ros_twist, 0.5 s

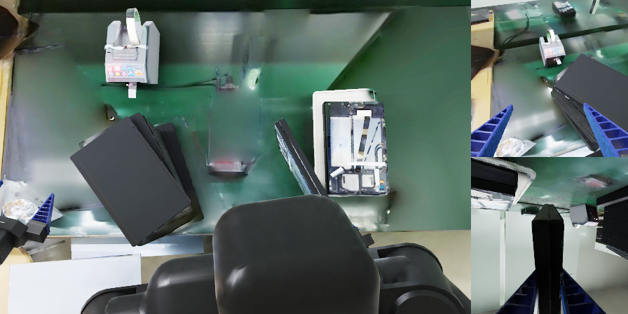R 124 -180 210, 93 27 -25, -30 95 -8, 27. L 251 414 357, 76 -32 -57, -38 -92 1, 103. Camera 133 22 1122, 16 -2 -99, -15 -99 0

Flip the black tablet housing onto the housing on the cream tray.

right_twist: {linear: {x: 0.049, y: -0.126, z: 0.015}, angular: {x: 1.63, y: 0.11, z: -0.76}}
right_gripper: {position: 0.000}
left_twist: {linear: {x: 0.000, y: 0.000, z: 0.000}, angular: {x: 0.00, y: 0.00, z: 0.00}}
left_gripper: {position: 0.103}
